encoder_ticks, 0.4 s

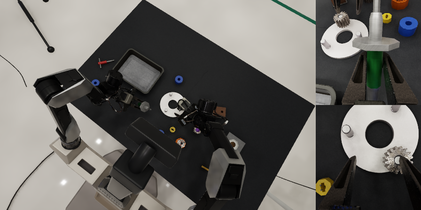R joints 30 113 -93 20 17 -50, 398 -21 61, 10 64 -76, 99 -17 -1, 59. L joints -12 88 -25 -47 -54 50, 298 134 105, 23 -90 -36, -97 -18 -16, 18. Camera 208 -21 855, 18 13 -98, 59 -80 0
2392,3335,995,2279,2242,1480,59,1907,3054,1762,1511,1429,2619,18

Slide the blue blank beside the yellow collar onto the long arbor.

2555,3166,1427,1995,2102,1612,60,1907,3054,1762,1511,1429,2619,0
